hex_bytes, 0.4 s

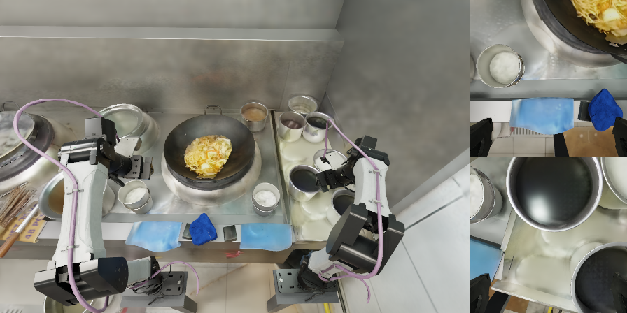R 354 660 429, -9 94 34, 96 -1 29, 90. L -316 551 398, 1 89 46, 100 -1 -1, 90. Camera 917, 0 77 64, 100 -1 0

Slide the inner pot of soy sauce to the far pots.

7388FE9DD8BE7A8676000800800800800800800000
